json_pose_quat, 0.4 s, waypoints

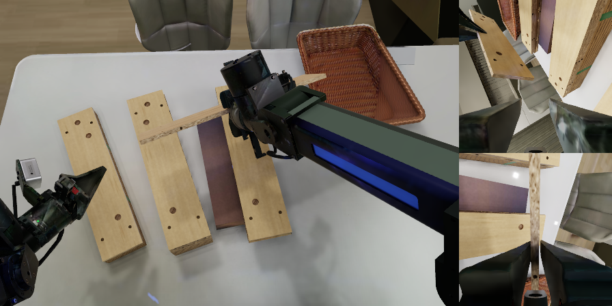R 497 -60 239, 59 16 -79, 78 13 61, 8. L 420 202 223, 67 -64 -39, -3 50 -87, 33. Camera 173 13 800, 38 -8 -92, -21 -98 0
{"right": {"position": [0.497, -0.060, 0.239], "rotation": [0.189, 0.602, 0.729, 0.265], "gripper": 0.008}, "left": {"position": [0.420, 0.202, 0.223], "rotation": [0.302, -0.192, 0.810, -0.464], "gripper": 0.033}}

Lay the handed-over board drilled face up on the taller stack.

{"right": {"position": [0.500, -0.070, 0.241], "rotation": [0.211, 0.614, 0.716, 0.256], "gripper": 0.000}, "left": {"gripper": 0.034}}
